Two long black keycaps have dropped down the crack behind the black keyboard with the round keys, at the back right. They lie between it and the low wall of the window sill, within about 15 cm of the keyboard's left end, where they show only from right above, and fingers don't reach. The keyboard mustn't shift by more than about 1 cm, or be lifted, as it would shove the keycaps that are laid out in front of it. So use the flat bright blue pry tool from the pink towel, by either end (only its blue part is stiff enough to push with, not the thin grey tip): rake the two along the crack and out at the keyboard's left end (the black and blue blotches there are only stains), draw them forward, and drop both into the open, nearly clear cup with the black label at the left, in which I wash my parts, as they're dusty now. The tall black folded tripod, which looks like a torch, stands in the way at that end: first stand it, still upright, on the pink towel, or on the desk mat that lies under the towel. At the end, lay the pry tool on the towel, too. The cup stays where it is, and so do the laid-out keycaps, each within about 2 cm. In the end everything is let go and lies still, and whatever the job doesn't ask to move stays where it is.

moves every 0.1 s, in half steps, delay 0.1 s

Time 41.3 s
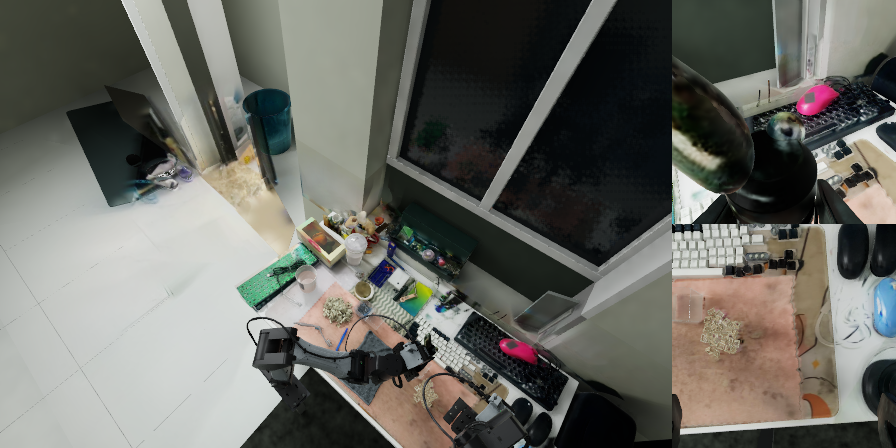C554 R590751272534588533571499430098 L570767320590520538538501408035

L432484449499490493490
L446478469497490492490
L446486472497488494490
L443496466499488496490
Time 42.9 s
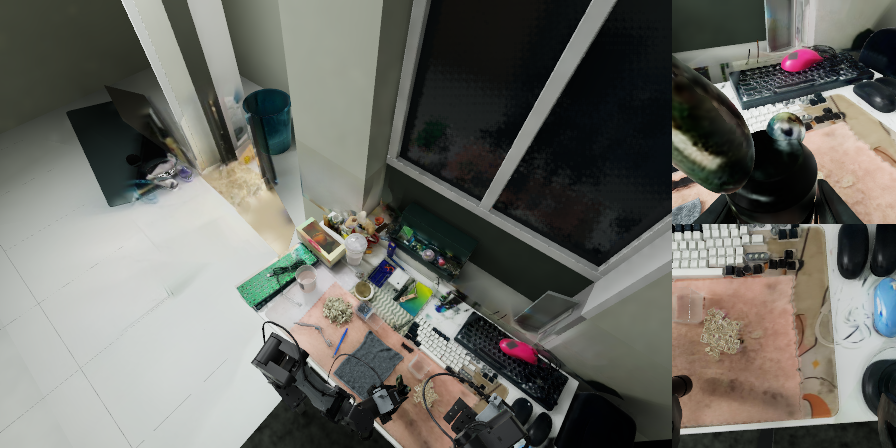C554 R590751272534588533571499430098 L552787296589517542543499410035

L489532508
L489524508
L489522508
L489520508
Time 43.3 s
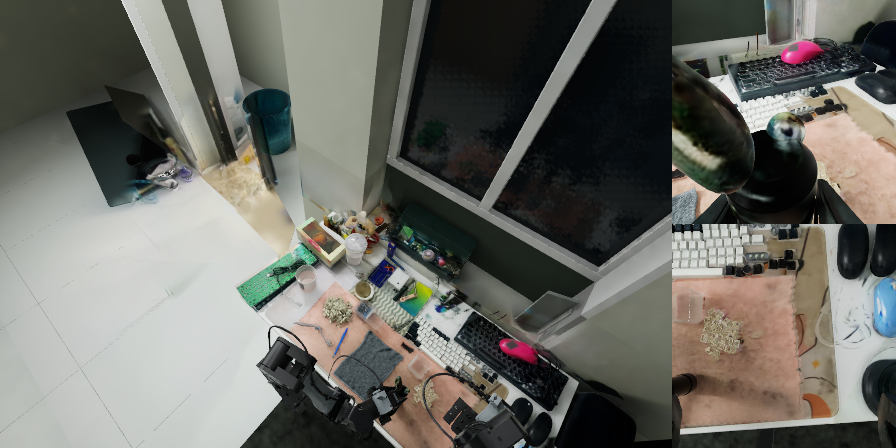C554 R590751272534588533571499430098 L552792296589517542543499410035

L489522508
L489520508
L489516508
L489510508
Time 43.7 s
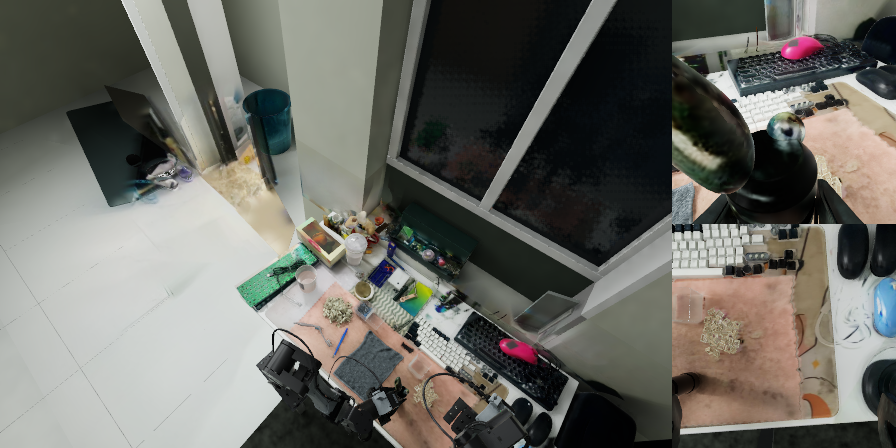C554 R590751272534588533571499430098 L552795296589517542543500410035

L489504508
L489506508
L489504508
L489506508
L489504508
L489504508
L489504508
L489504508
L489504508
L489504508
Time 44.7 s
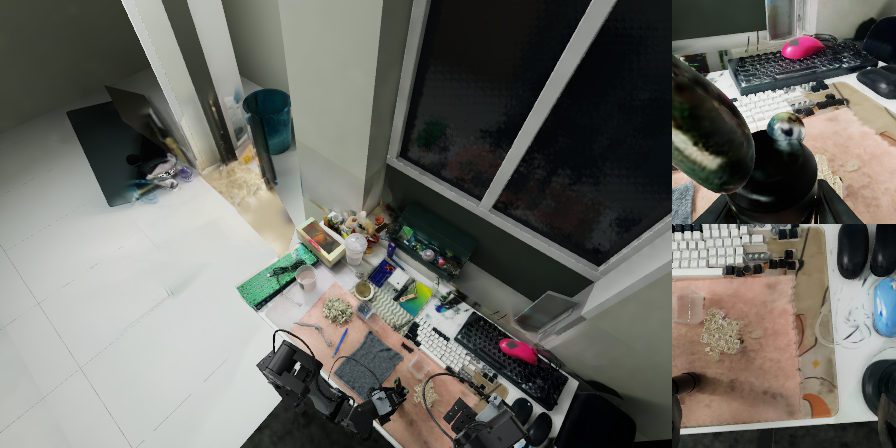C554 R590751272534588533571499430098 L552795296589517543543499410035

L490504507
L492504506
L493504504
L493504504
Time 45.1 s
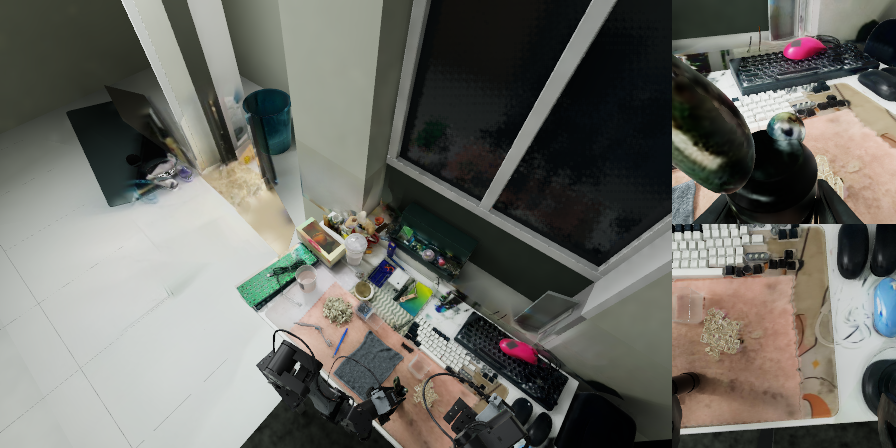C554 R590751272534588533571499430098 L551795297589516543544498410035

L494504503
L496504504
L496504504
L496504504
L496504504
L496504504
L496504504
L497504503
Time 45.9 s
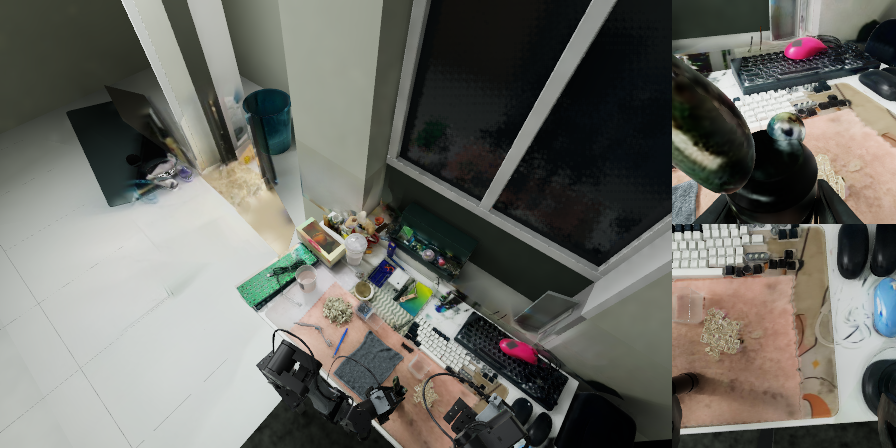C554 R590751272534588533571499430098 L551795297589516543544498410035

L499504501
L499504501
L499504501
L499504501
L499504501
L499504501
L499504501
L499504501
hold
L499504501503500503540
L499502501503500503540
L500500500500500500540
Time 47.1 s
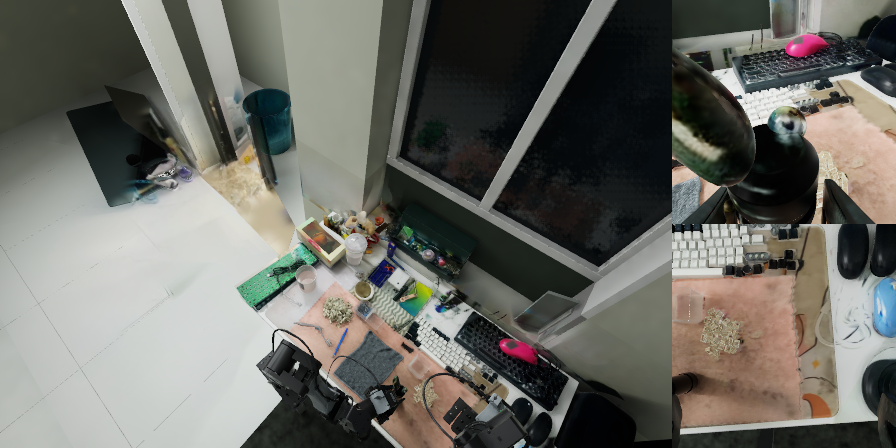C554 R590751272534588533571499430098 L550796297588518544544501410057

L508486494494500494512
L508486494493500493507
L510484493492500492500
L510482493492500492500
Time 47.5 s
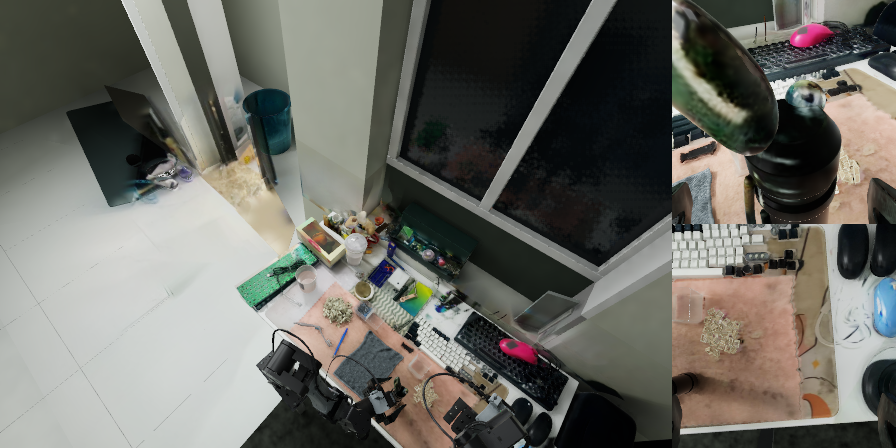C554 R590751272534588533571499430098 L549798298587519545545505411084

L510482493492500492500
L510482493490502490500
R499502510497492497500 L490476482490502490500
R500502520494482492500 L470472470490502490500
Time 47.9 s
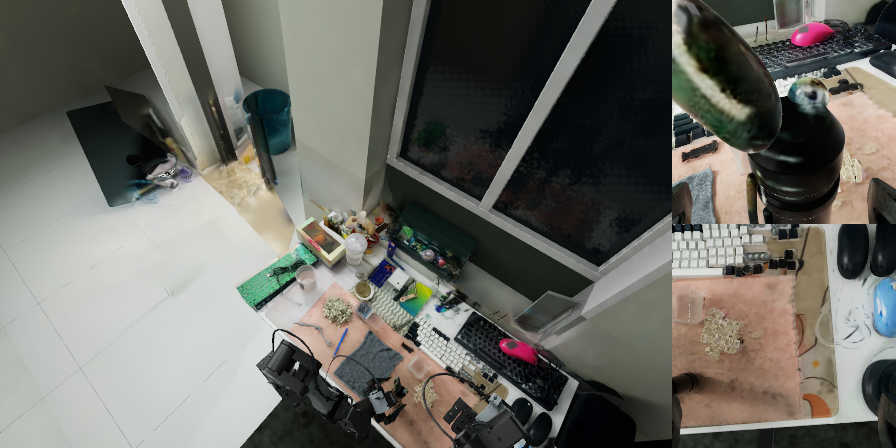C554 R590751272534588533571499430098 L549798298587520545544506411084

R500504531490472487493 L449464460489500489500
R499506541486462483493 L439460459486498486500
R500510531487470487500 L456462473483494483500
R500510534487468484495 L463462497482492482500
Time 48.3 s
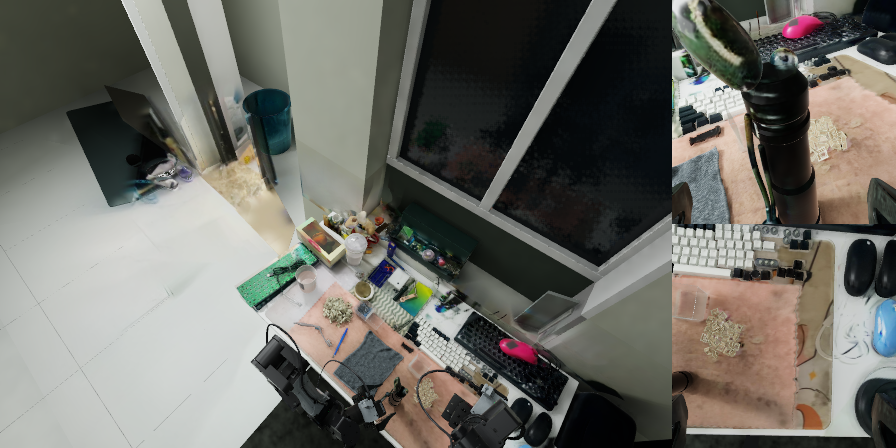C554 R589751278535587535581491442092 L539796291588521542541509409084

R499510538484464482495 L462464516484492484500
R494510548483456480492 L463464531486496486500
R493512549482454479494 L473462541484496484500
R492512551482454476493 L480466545486498489500
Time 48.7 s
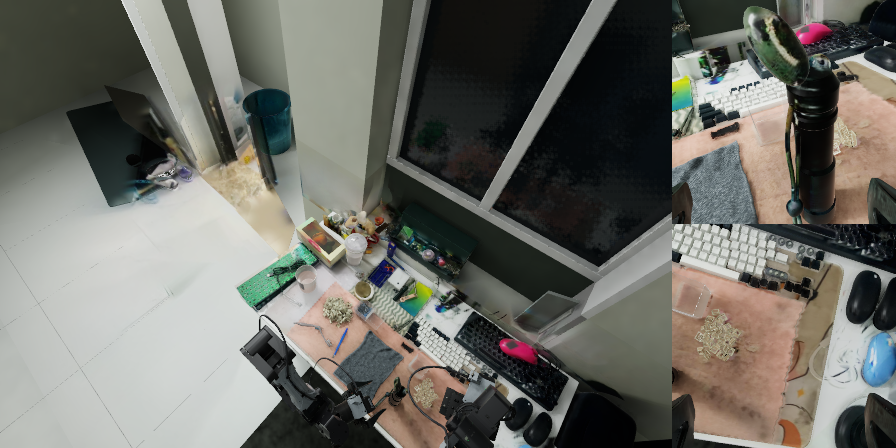C554 R588751284536586537588482457084 L532793296588519544543506410084

R487512549482454476495 L483470545489500492500
R486512548482454476493 L486472540490502493500
R484512549482454476495 L489476534492504494500
R483512551480454475492 L493478533493506496500
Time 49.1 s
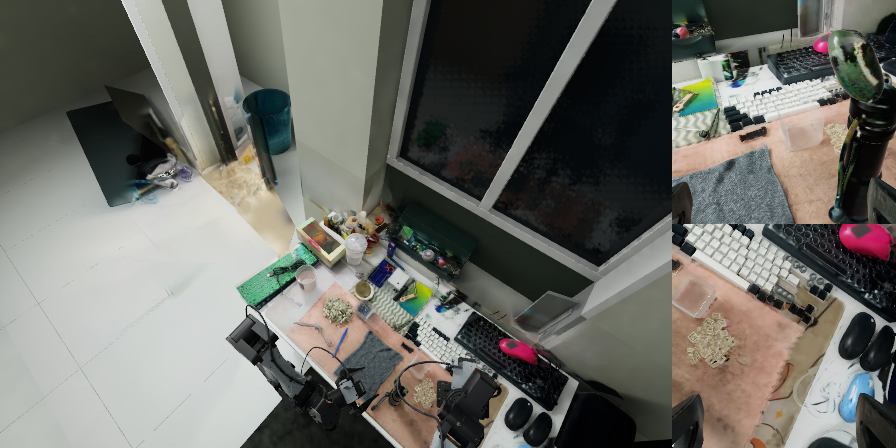C554 R585752293537584540593467484075 L527789306587517546546503412084

R480512551482454473494 L494476531493506496500
R477512551482454473493 L499474533493506499500
R476512550482454473495 L500472534493506499500
R475512548483456475492 L504466547494504503500
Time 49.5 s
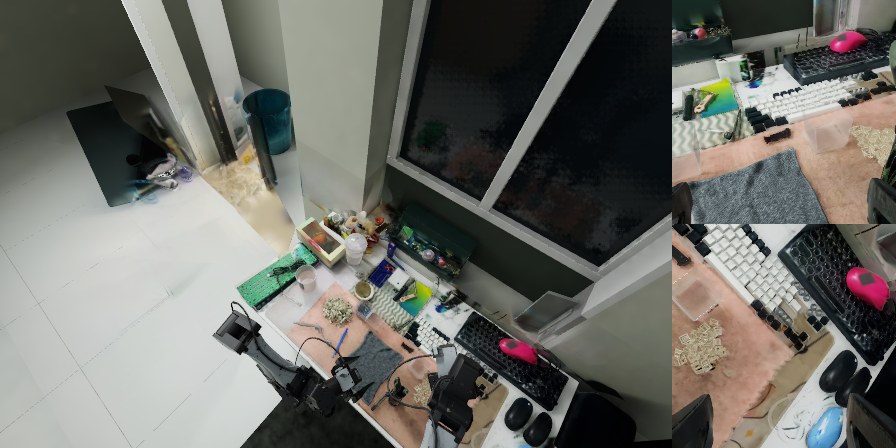C554 R581753302537582543589455509065 L524787315585519548548505413084

R475512545483458475494 L507464555497502508500
R480512534487468479500 L513462538497504506500
R480510534489470480495 L524444535496504504500
R477510534489470480495 L528434545496500510500
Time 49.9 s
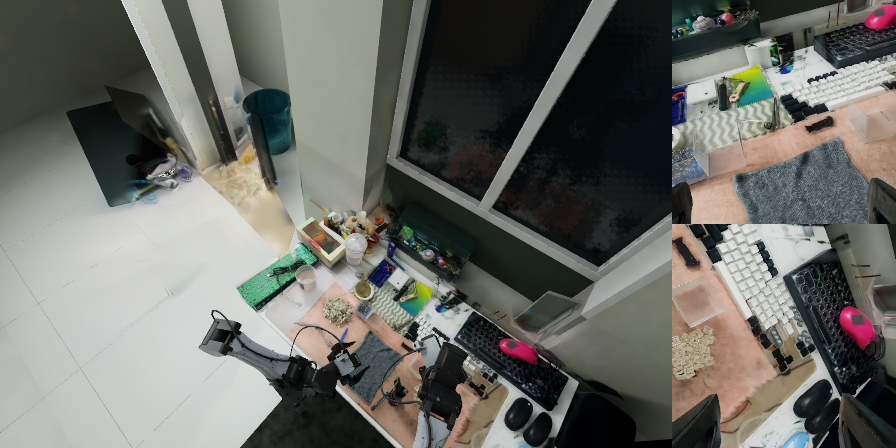C554 R577754309537580546580447528058 L521788326579528554552515416084

R477510534490472482500 L530432544494500508500
R475512534489470480495 L530430544493500507494
R470512538487468479495 L525434551492498511494
R473512533489470480500 L524442544492498508500
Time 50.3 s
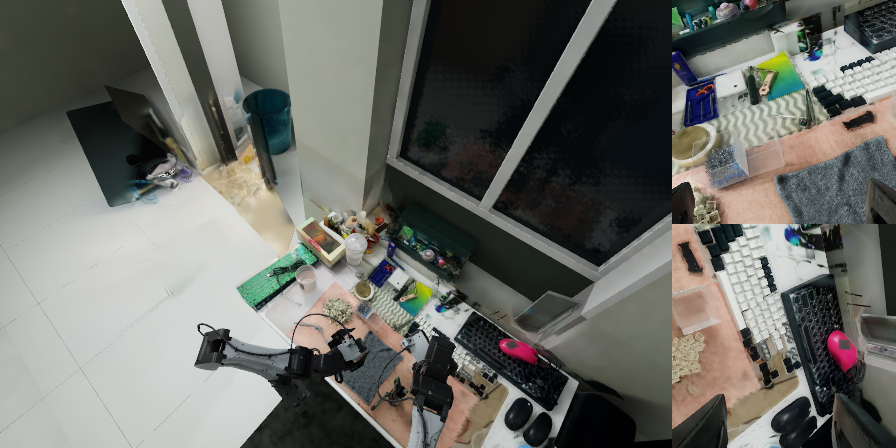C554 R572754314537579549569441542052 L521784338569540560555524420079

R473512533489470480494 L520438548487498507500
R469510534490470479494 L511440557487496510500
R470512533490472479500 L513438552487496504500
R467514533489470480495 L507438549486496503494
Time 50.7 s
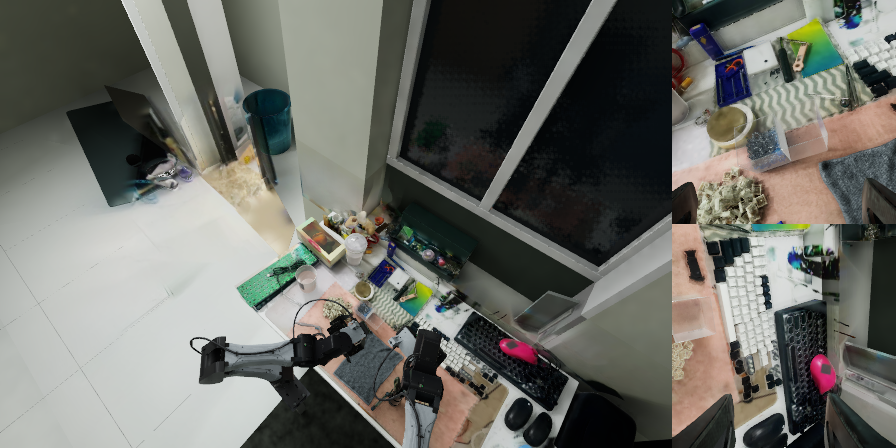C554 R567755320536577553555437554046 L518781348557553563557529423079

R466516534489470477495 L496442555483494506494
R466514534490472479500 L497438554484494501500
R463516531490470479495 L493436552482494499500
R463518531489470477495 L484440552479494501500
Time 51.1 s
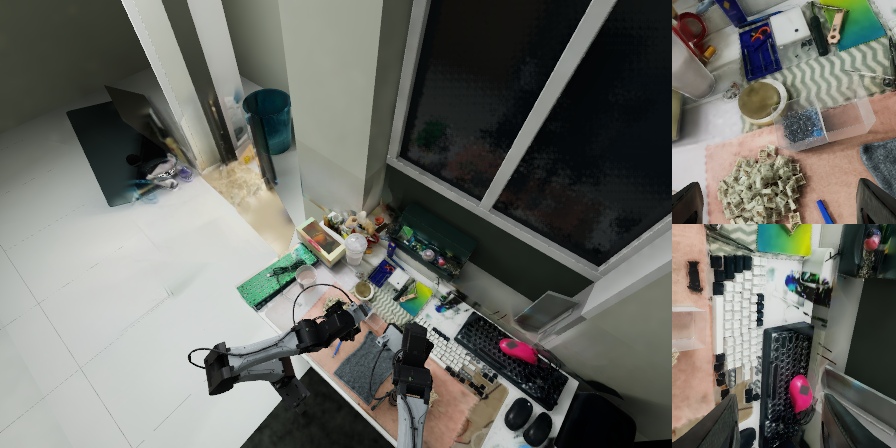C554 R561756325535575555540434564040 L512778358544566561560530426074

R462518530489472480500 L486440551480492497500
R458522531487470479500 L483438548482492493495
R456522533489470477500 L475440545479492493495
R458520531490472479500 L475440542480492492500
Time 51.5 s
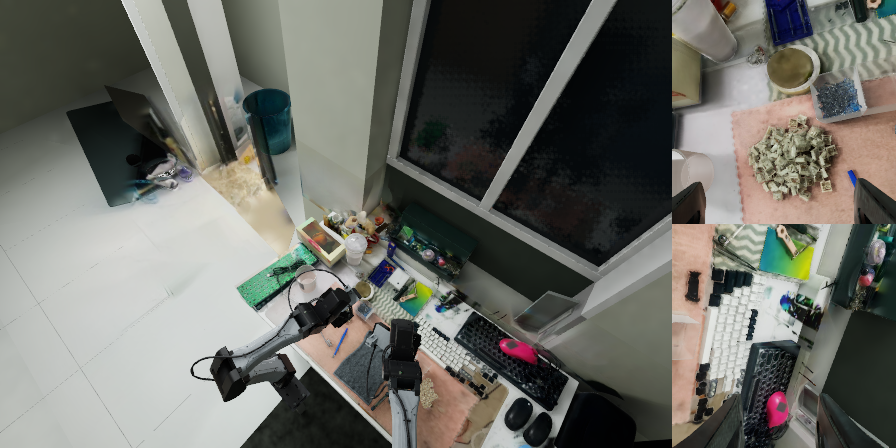C554 R554758330533574558523434572038 L502775366530577556565526428069

R456526530489470477492 L473438538480492489500
R453530530489470477492 L467438535477490486500
R453528527489472477500 L472440534482490484500
R451534527489470477500 L470438530482490482494
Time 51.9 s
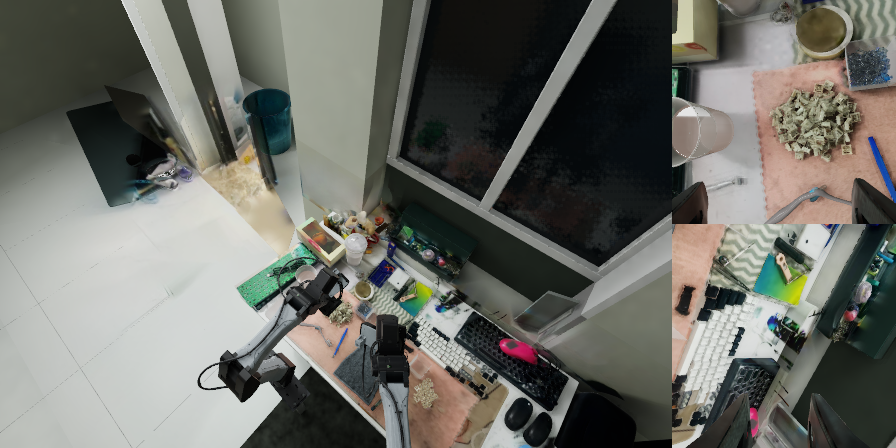C554 R545761335531574560505436577031 L491770371522586546571518432069

R445536530487468476500 L463438525479488479494
R452536523487472479500 L473440524484488479500
R448542524487470479495 L487442521492492477500
R443544525489470477495 L492448517492494477500
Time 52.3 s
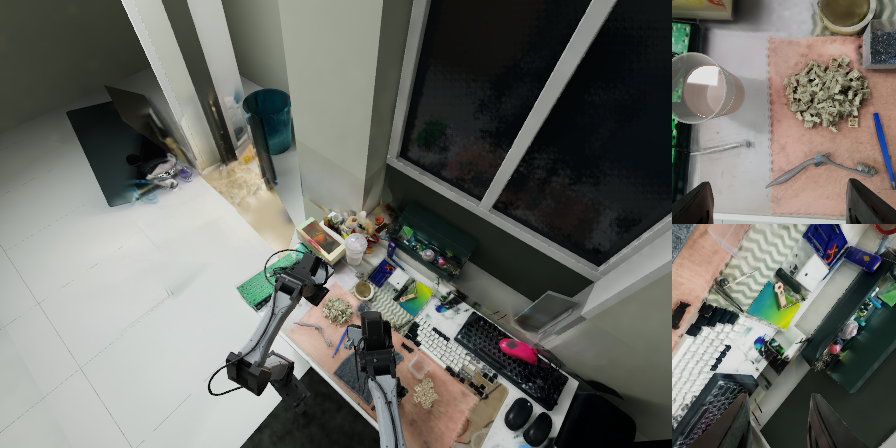C554 R537765339528574561487440579028 L482765372520591535577508437064

R448542521487472479500 L494454517496494479500
R446552517484472479500 L510460518503498480500
R445556518484472479500 L518466516506500483500
R445556518486472480500 L518470516506500486500
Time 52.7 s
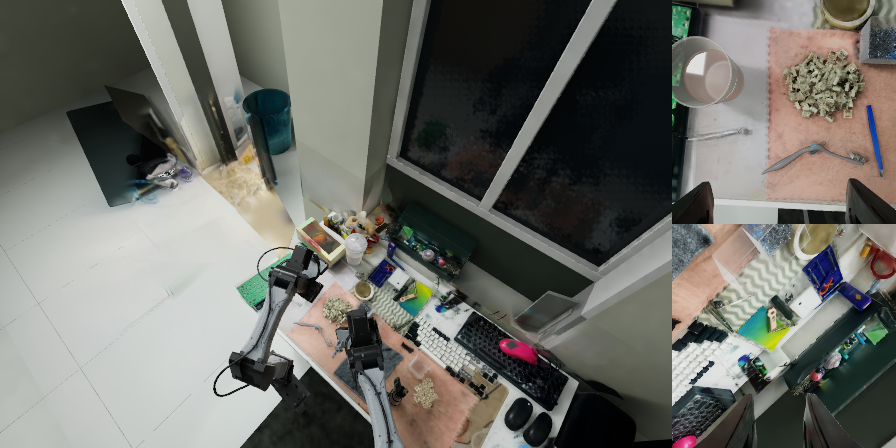C554 R527771343526575561470446579026 L479763372522592532579502439064

R442562516486472480500 L517470517507500487500
R441564511487470479500 L517472517507500487500
R442562510487472479500 L517470517507498487500
R442566504484472479500 L516470518507498487500
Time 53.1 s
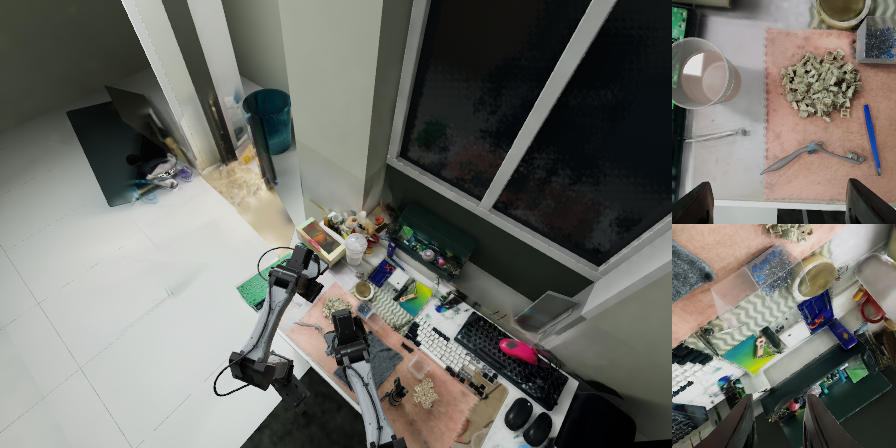C554 R517780345522577560454454576026 L479763372522592531579502438064

R443570503483472477500 L516470518507498487500
R445568501486472477500 L516470516507498487500
R452576497486474477500 L516472516507498487500
R462582493483474477500 L516470516507498487500
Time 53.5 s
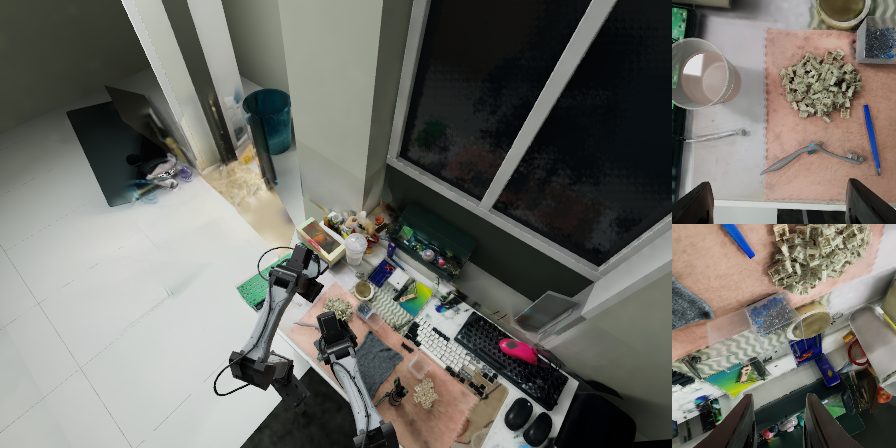C554 R508790346521579558440463571026 L479763372522592531579502438064

R465590490482476476500 L516470516507498487500
R476566493484482482500 L516470516507498487500
R483568489486484483500 L514470517508498486500
R490566487486486483500 L516470518508498486500
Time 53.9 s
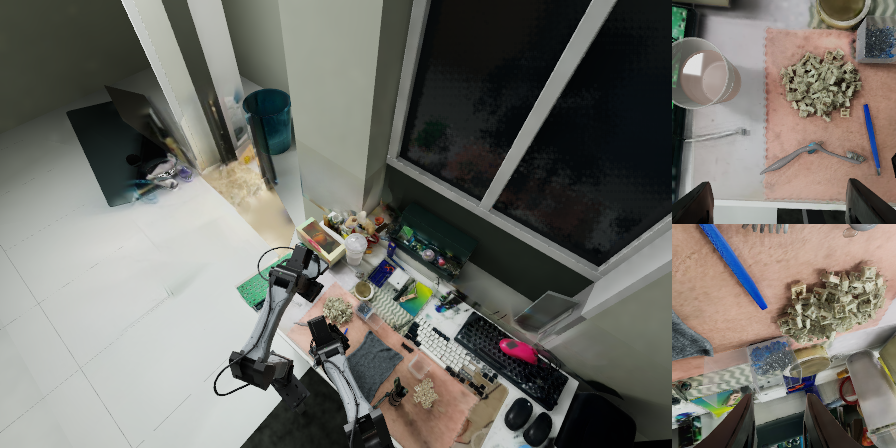C554 R503801345521581554430474567026 L479762373523592531579501438064

R492572483486486483500 L514476514506498489500
R490570482486488483500 L513478513507498490500
R492554486489490486500 L511480514506498492500
R494542489492492489500 L511482514506498492500
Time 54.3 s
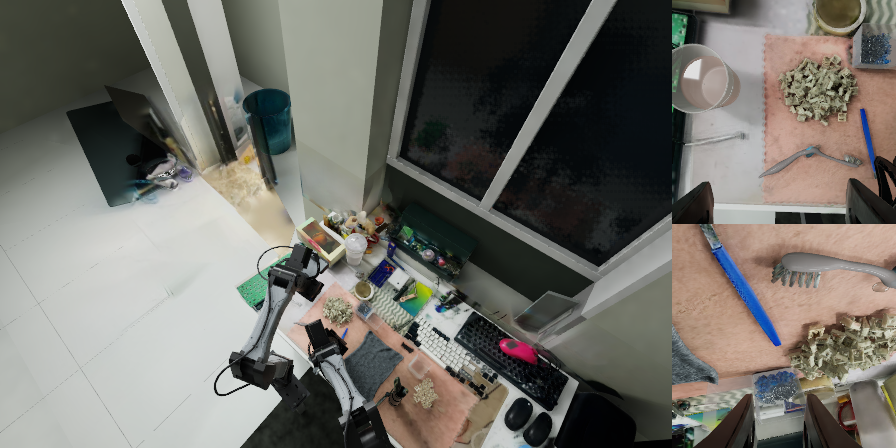C554 R502810343524584550425483564026 L480762373524592532579501438064

R496538490493492490500 L511482514506498492500
R499536490493494490500 L510482513506498492500
R499534490493494490500 L510482513506498492500
R499532490493494490500 L511482514506498492500
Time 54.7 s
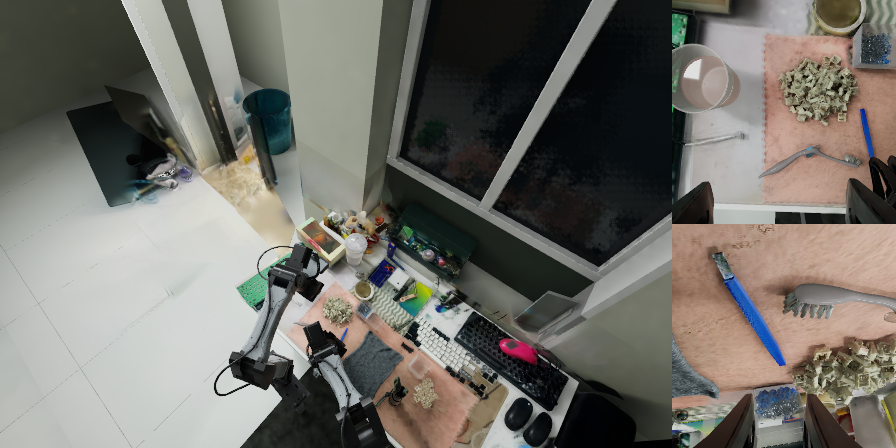C554 R501814342525584548424486563026 L480762373524592532579501438064

R496532490493494490500 L511482514506498492500
R496532490494494492500 L510482513506498492500
R497528492494494492500 L510482513506498492500
R499522493496496493500 L511482514506498492500
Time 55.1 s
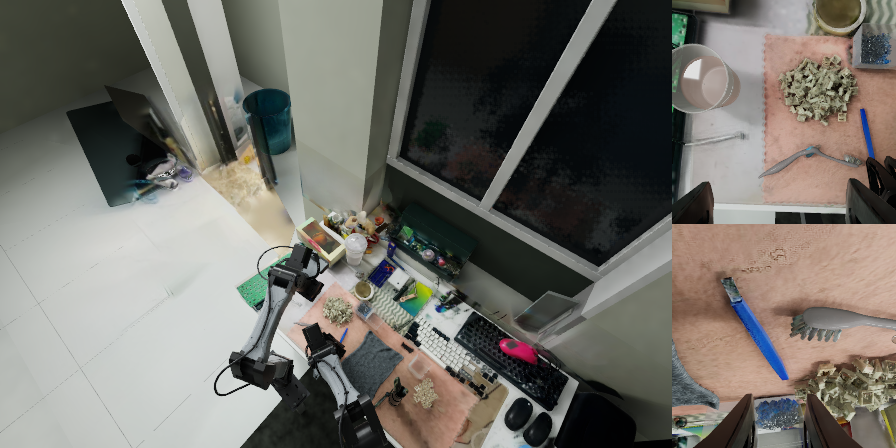C554 R501816341525585547422489562026 L480762373524592532579501438064

R500518494497496494500 L511482514506498492500
R500516494497498494500 L511482511506498492500
R500514494497498494500 L511482511506498492500
R500514494497498494500 L510482513506498492500
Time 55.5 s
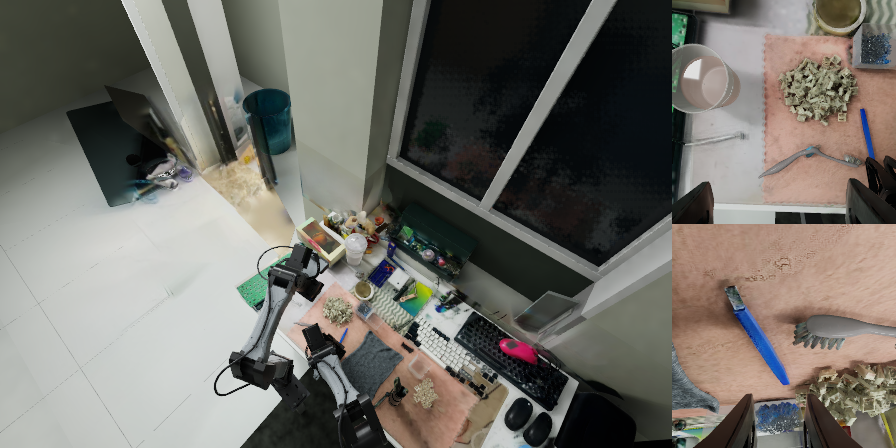C554 R501817341526585547422490562026 L480762373524592532579501438064

R499514496497498494500 L510482513506498492500
R499514496497498494500 L510482513506498492500
R499514496497498494500 L511482511506498492500
R499512496497498494500 L513482513506498492500
R499512496497498494500 L510484513506498492500
R499510496 L508484511504498493500
R500506497 L508486511504498493500
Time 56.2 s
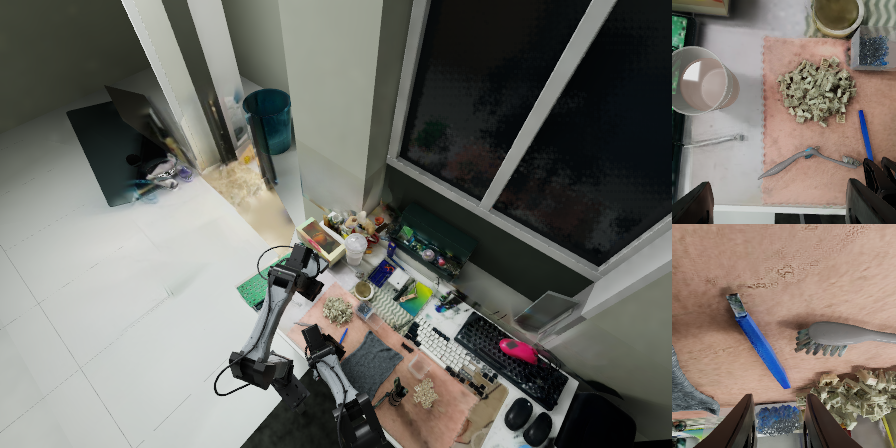C554 R501818341526585546422491561026 L480761373525591532579500438064

R500506497 L508486511506498494500
R500506497 L508488511506498494500
R500506497 L508488511506498494500
R500506497 L507488510506498494500
R500506497 L507488510504498493500
R500504497 L507488510503498494500
